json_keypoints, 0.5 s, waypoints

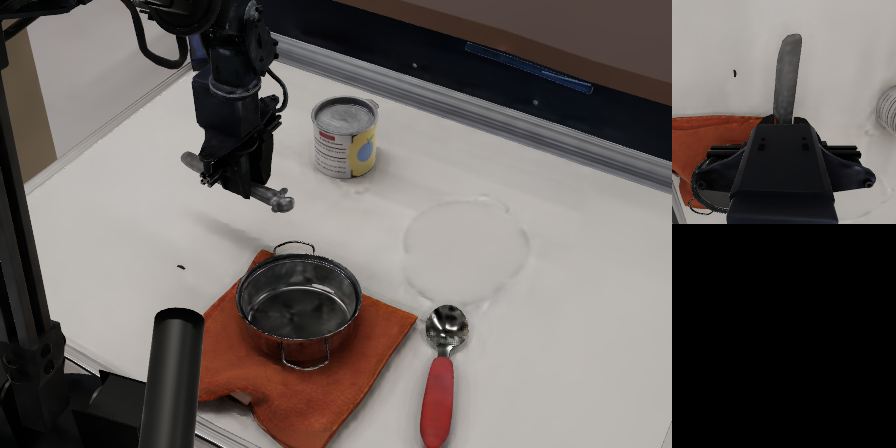R 284 64 78, 1 0 -100, 100 -1 1, 17. Camera -165 -297 547, 63 38 -67, 52 -85 0
{"arm": {"points": [282.4, 63.4, 197.9, 265.2, 64.1, 77.7, 302.0, 63.6, 78.1]}}

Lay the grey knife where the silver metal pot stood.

{"arm": {"points": [371.0, -40.6, 174.2, 360.2, -40.1, 54.3, 380.2, -40.8, 54.1]}}
